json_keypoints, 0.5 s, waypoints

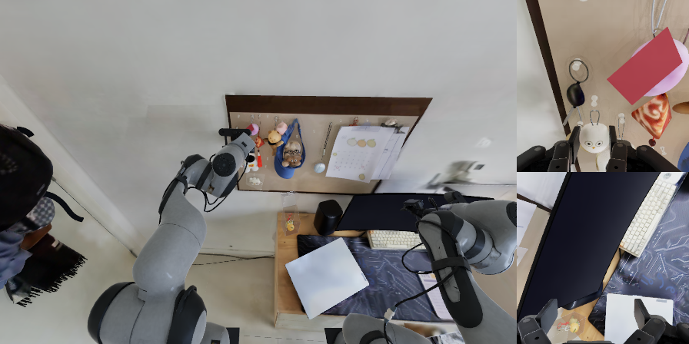R 356 -494 449, 49 1 -87, -79 -42 -45, 89. L 671 167 572, 87 -5 -49, -6 -100 0, 36. Camera -63 75 1153, 70 1 -71, 0 -100 -2
{"right": {"points": [296.6, -495.5, 553.5, 398.9, -471.1, 474.0, 312.9, -517.2, 424.5]}, "left": {"points": [566.3, 172.6, 630.1, 669.3, 138.5, 571.7, 672.5, 194.9, 571.7]}}

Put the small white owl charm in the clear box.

{"right": {"points": [296.5, -495.5, 553.6, 398.9, -471.1, 474.1, 312.8, -517.2, 424.5]}, "left": {"points": [559.7, 175.0, 629.4, 663.5, 159.3, 570.3, 664.6, 179.3, 570.4]}}
